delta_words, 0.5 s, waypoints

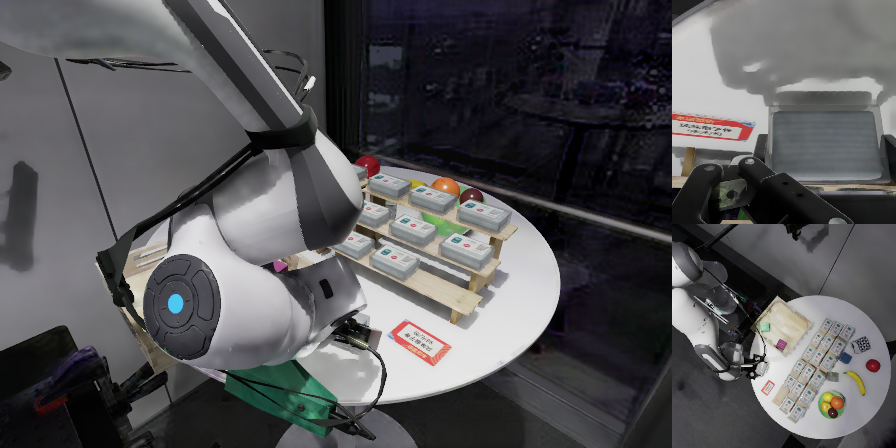R 5 413 425, 34 70 63, -88 -1 48, 76. Camera 453, -1 49 87, 100 1 0

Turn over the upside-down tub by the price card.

R left 11 down 9 near 13 tipnear 1 cw 2 tipleft 1 close 39
